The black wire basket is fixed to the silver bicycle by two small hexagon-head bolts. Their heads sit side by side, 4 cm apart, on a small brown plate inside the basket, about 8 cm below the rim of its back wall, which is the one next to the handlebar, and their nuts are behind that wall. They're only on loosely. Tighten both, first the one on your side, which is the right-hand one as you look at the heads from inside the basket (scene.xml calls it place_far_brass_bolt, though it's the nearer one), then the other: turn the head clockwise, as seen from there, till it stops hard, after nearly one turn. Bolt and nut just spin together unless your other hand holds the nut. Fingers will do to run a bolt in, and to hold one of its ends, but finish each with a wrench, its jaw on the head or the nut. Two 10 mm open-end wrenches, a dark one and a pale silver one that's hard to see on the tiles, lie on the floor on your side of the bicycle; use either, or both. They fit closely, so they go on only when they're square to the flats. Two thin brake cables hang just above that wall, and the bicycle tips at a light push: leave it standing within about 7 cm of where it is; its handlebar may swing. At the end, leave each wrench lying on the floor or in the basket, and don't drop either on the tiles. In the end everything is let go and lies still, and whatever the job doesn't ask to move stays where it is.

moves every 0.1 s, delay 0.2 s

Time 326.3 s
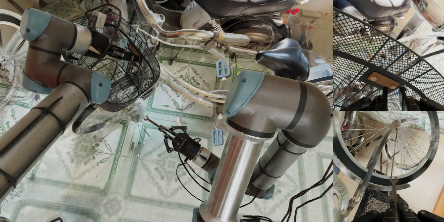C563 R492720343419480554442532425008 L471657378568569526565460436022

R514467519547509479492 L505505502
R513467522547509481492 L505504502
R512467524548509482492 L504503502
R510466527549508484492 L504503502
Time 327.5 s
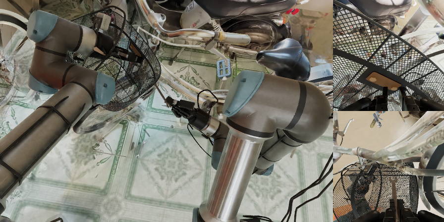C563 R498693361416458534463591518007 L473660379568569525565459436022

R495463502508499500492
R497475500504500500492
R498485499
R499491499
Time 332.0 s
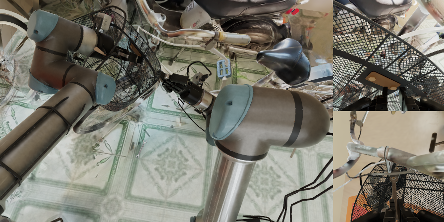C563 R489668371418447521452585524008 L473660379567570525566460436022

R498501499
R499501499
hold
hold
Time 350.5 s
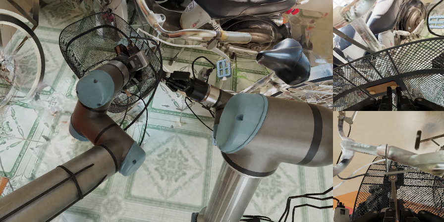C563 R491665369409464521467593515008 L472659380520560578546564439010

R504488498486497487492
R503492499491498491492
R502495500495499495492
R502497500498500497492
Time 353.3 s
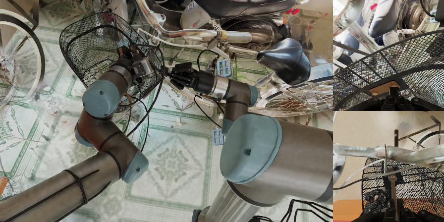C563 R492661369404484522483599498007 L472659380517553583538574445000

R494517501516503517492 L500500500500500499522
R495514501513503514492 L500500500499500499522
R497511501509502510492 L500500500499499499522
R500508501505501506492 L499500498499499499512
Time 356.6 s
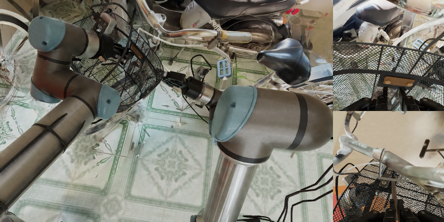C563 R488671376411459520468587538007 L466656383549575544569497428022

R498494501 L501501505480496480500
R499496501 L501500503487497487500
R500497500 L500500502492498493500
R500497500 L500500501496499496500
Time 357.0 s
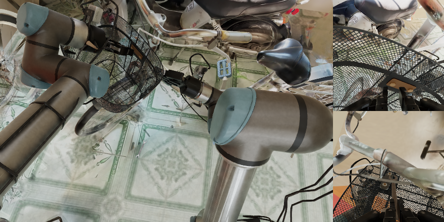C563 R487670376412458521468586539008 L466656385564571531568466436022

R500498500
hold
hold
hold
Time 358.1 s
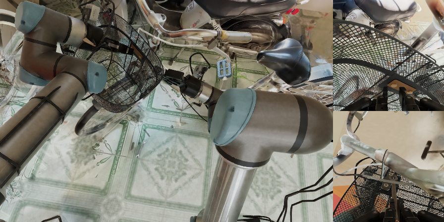C563 R486669377412458520468586540008 L466656385567569528567459438022

R494492504 L504502501
R494493502 L504502501
R495496502 L504502501
R496498501 L504502501
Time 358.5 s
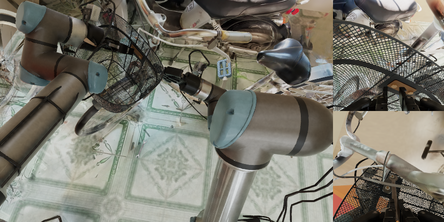C563 R485667378411458520468586539008 L466657385567569528567459438022

R497500501 L503502501
R497502501 L503501500
R497502501499498502492 L502501500
R498502501497497504492
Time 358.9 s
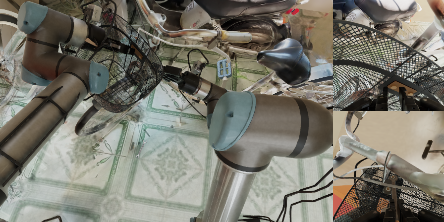C563 R484666378411458520468586539008 L467657386567569528567459438022

R498502501495495507492
R499502500493493509492
R499501499494494507492
R499500499495496505492
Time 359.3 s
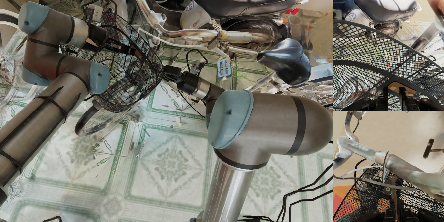C563 R484666378412456518465586537008 L468657386567569528567459438022

R499499498497497503492
R499499498
hold
hold
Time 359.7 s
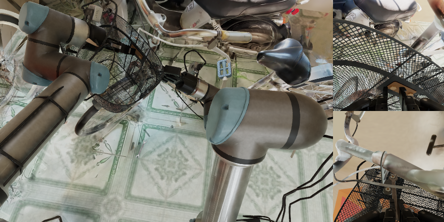C563 R484666378414453517459585532008 L468657386567569528567459438022

hold
hold
hold
R500500501 L500500500500499500478
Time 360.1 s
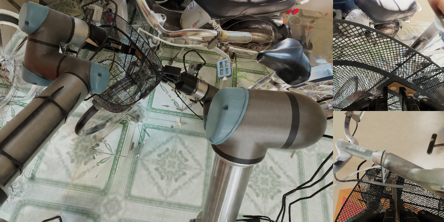C563 R483666378414452516459585532008 L468657386567569528567459438022

R500500502 L500500500500499501478
R500500502 L499500501507501508478
R500500502 L498500501514503515490
L498500501521505522488
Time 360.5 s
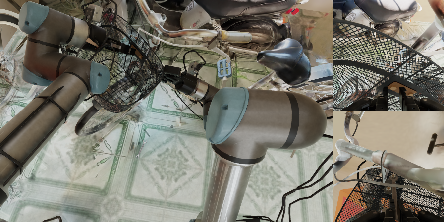C563 R483666378414452516458585531008 L468657386567569528568459439017

L497500501526506526490
L497499502529506529490
L497499502530506530490
L497498501530506530490
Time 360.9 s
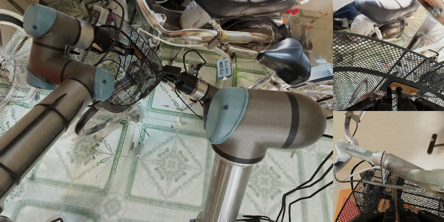C563 R483666378414452516458585531008 L467658386557573537570480432010

L497498501530506531490
L497498501530506531490
L497497501530507531490
L497497501530507531490
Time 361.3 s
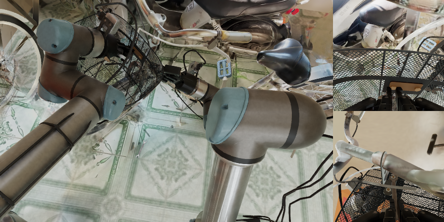C563 R483666378414452516458585531007 L466658387541574554567516428010

L497497501530507531490
L498496501531507531490
L498496501531506531490
L499497501523505523514
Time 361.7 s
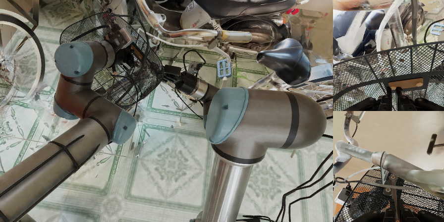C563 R483666378414452516459585531007 L466657387526566570555550433010

L500497501515503515512
L501499499498500498512
L502500498484497484512
L502501497472494472508
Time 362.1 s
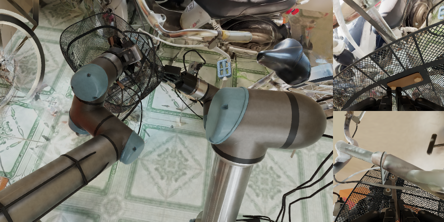C563 R483666378414452516459585531007 L465657388517555582541571443010

L501500496465492464500
L501500495461491460500
L502499494459491458500
L502500495457491457500
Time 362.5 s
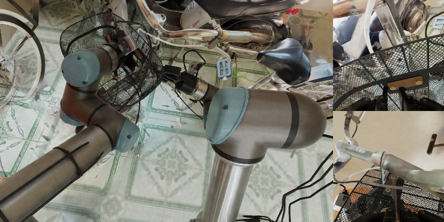C563 R483666378414452516459585531008 L466657387525565571554552433022

L502499495457491457500
L503498497457491457500
L504497498457491457500
L503497499467493467500
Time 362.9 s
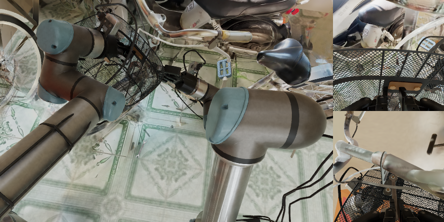C563 R483666378414452516459585531008 L467658386546575548569505428022

L502497500477495477500
L500498500487497487500
L500499500493499493500
L500499500497499497500
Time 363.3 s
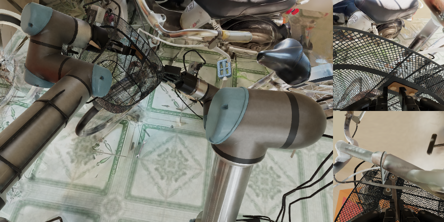C563 R483666378414452516459585531008 L468657385563571531569466436022

hold
hold
hold
hold
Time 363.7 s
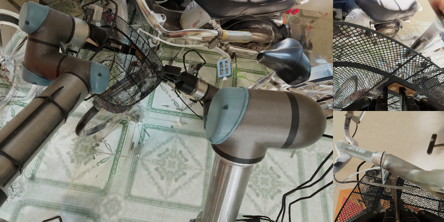C563 R483666378414452516458585531007 L468657385567569528568459439022

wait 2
R500499499500499499492 L499500499
L500500499501500500478
L500500499501500500478
L500500499508502507478
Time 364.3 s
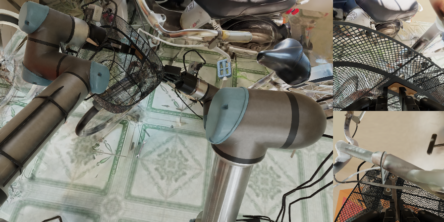C563 R483666378414452516458585531007 L467657386567569528568459439022

L499501500514503514490
L498501501521504522488
L497501502525505526490
L497501502528506529490
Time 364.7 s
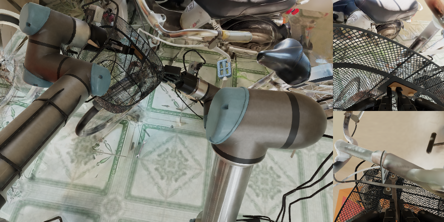C563 R483666378413453516459586531007 L467657385564570531569466436010

L497500502529506530490
L497500502529506531490
L497499502530506531490
L497499501530506531490
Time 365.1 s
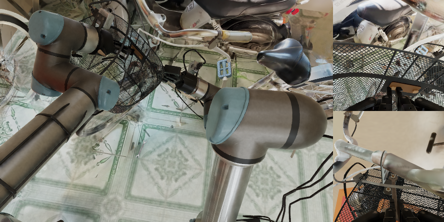C563 R483666378413453516459586531007 L467657386549574546570497429010

L497499501530506531490
L497498501530506531490
L497498501530506531490
L497498501530506531490
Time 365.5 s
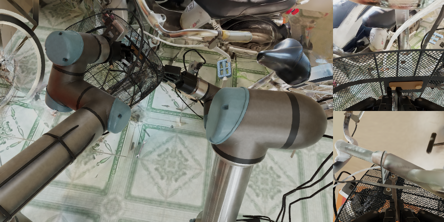C563 R483666378413453516459586531007 L466657387533571563562533429010

L498497502530506531490
L499498501522504523514
L499498501515503516512
L500500500498499498512
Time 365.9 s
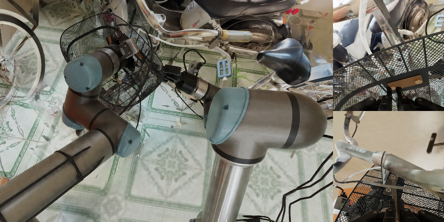C563 R483666378413453516459586531007 L466657387520559578546565439010

L501501499484496484512
L501502498472494471508
L501501497464492463500
L501501495460492459500
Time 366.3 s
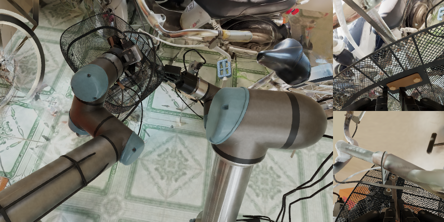C563 R483666378413453516459586531007 L466657387518555581542571443023

L501500495458491458500
L502500495457491457500
L502500495456491457500
L503499497456491456500
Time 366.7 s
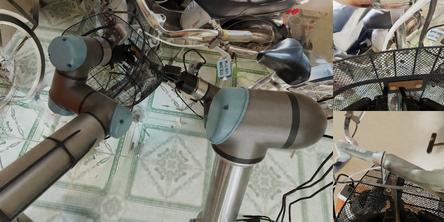C563 R483666378413453516459586531007 L466657386535571561563530429022

L504498498456491456500
L503498499467493467500
L501498500477495477500
L500498500487497487500
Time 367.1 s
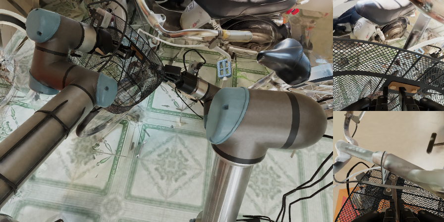C563 R483666378413453516459586531007 L467658385557573537570479432022

L499499501493498493500
L499500501496499497500
hold
hold
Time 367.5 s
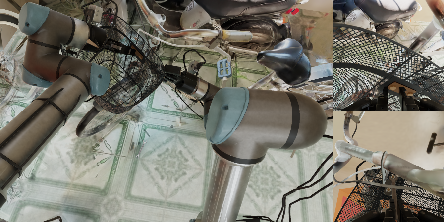C563 R483666378413453516459586531007 L468657385566569529568460438022

hold
hold
hold
hold
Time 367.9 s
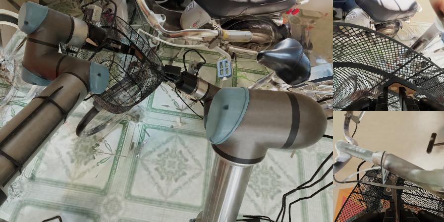C563 R483666378413453516459586531008 L467657385567569527568458440022

hold
R500501499 L501500499
L501500498501499500500
L502499498501499500478
L501499498501499500478
L500499499507501507478
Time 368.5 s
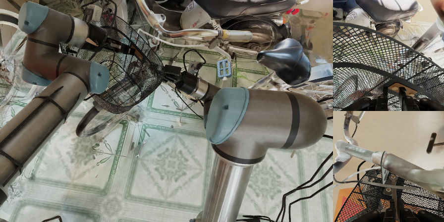C563 R483666378413453516459586531007 L467657385567569528568458440022

L499500500514503514490
R500500499 L498500500521504521489
L497500501526505526491
L497500501528506529491
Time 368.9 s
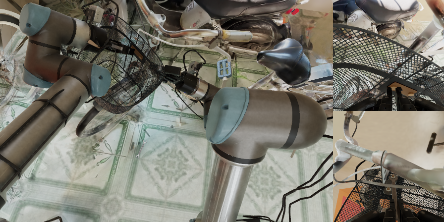C563 R483666378413453516459586531007 L468657385564571531570465437009

L497500501529506530491
L497499501529506531491
L497499501529506531491
L497499501530506531491
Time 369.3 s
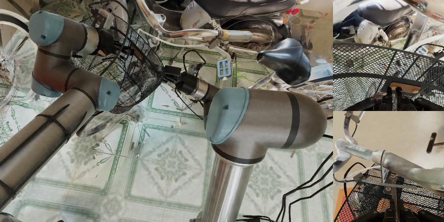C563 R483666377413453516459586531007 L467657386549574546571497429009

L497498501530506531491
L497498501530506531491
L497498501530506531491
L498497501530506531491
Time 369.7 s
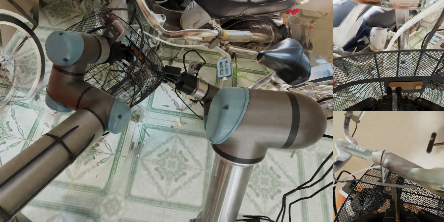C563 R483666377413453516459586531007 L466657386533571563563533430009

L498497501530506531491
L499498500522505524514
L500498500515503516513
L500500498498499498513
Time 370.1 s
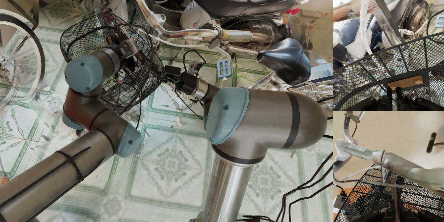C563 R483666377413453516459586531007 L466657387520559578547564439009

L501501498484497483513
L501502496472494471508
L501500496465492463500
L501500495460492459500
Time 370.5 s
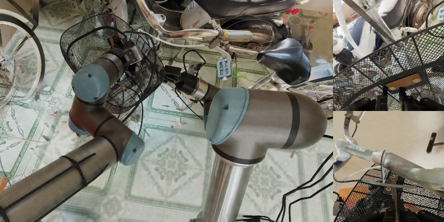C563 R483666377413453516459586531007 L466657387518558580544567441023

L501499494458491457500
L501499494457491456500
L502499495457491456500
L503498496457491456500
